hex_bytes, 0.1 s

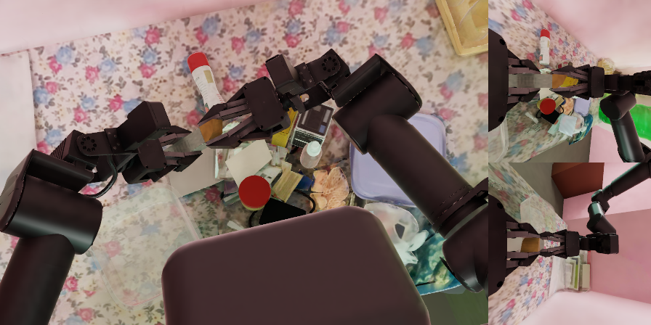R -51 918 287, -90 26 -36, -37 0 93, 27. L -93 944 270, 69 67 28, 38 0 -92, 27. Camera 1088, 0 97 25, 100 0 0

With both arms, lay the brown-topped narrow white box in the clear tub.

8177FF86C80E7E980C79C7B08017AE800800800FFF
